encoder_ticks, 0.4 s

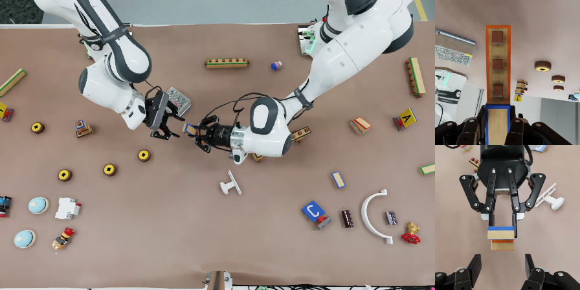R joints 21 11 13 -129 68 150 -96, 471 -124 172, 6 64 -76, 95 -26 -15, 60. L joints -4 51 -44 -93 -50 139 -72, 482 -73 164, -30 -86 -41, 95 -26 -15, 31. Camera 861 37 1038, -35 -2 -94, -1 100 -2
2285,2171,2200,582,2827,3755,960,60,2002,2634,1543,985,1477,3633,1227,31

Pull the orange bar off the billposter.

2299,2223,2213,613,2849,3786,944,60,2002,2634,1543,985,1477,3633,1227,0
